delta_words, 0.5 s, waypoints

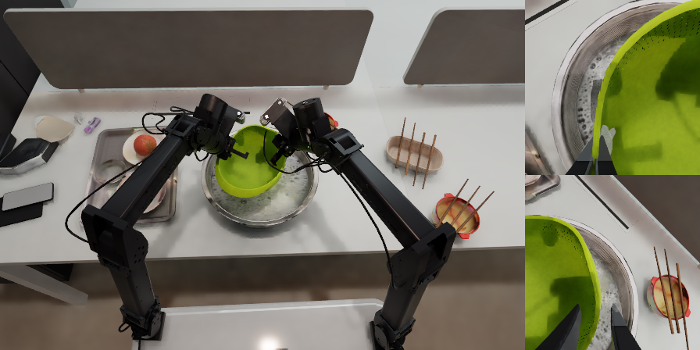R 61 647 539, -38 64 66, 66 -31 69, 26. L -89 701 532, 22 85 48, 88 4 -47, 3. Camera 915, 1 84 54, 100 -2 0

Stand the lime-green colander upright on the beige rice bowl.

R right 64 up 5 near 33 tipnear 3 cw 10 tipleft 2 open 1 L left 79 down 1 near 5 tipaway 2 ccw 6 tipright 2 close 3
